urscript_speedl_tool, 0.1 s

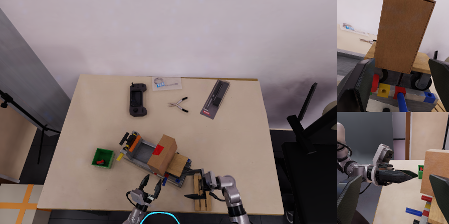R 64 879 156, -99 -10 -7, -8 5 100, 78. L -68 947 192, 40 -12 91, 83 -38 -42, 61. Camera 1099, 0 88 48, 100 1 0

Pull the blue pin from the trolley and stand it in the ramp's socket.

speedl(in_tool([0.000, 0.000, 0.000, 0.00, 0.00, 0.00]), a=5) # right
rq_move(14) # right
speedl(in_tool([-0.096, -0.003, -0.035, 0.07, -0.37, -0.58]), a=5) # left
rq_move(105) # left
